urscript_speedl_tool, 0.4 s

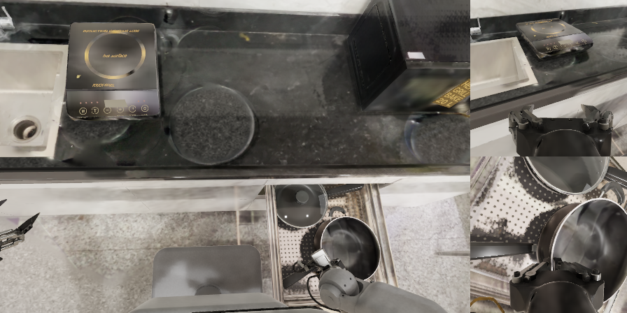R 423 1079 -10, 29 94 18, 80 -34 50, 5. L -445 753 121, 29 61 74, 94 -3 -34, 88. Camera 846, 8 94 33, 100 -9 0

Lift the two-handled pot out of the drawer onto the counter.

speedl(in_tool([0.000, 0.002, 0.000, -0.01, 0.00, 0.00]), a=5) # right
rq_move(255) # right
speedl(in_tool([0.000, 0.000, 0.000, 0.00, 0.00, 0.00]), a=5) # left
rq_move(0) # left
